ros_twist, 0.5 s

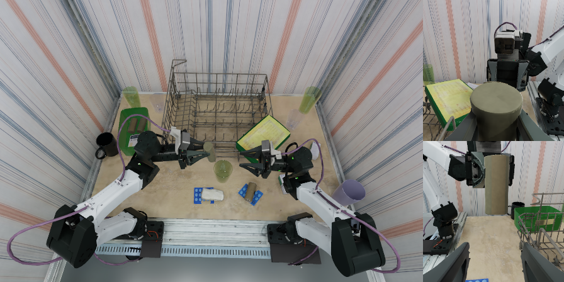R 195 -88 270, 6 100 6, 100 -6 0, 43. L 202 36 318, 9 -100 3, -100 -9 2, 29. Camera -165 10 952, 54 1 -84, 2 -100 0

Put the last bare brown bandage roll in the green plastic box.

right_twist: {linear: {x: -0.010, y: 0.012, z: -0.015}, angular: {x: -0.04, y: 0.19, z: -0.39}}
right_gripper: {position: 0.000}
left_twist: {linear: {x: 0.023, y: 0.135, z: -0.022}, angular: {x: 0.20, y: 0.24, z: 0.35}}
left_gripper: {position: 0.019}
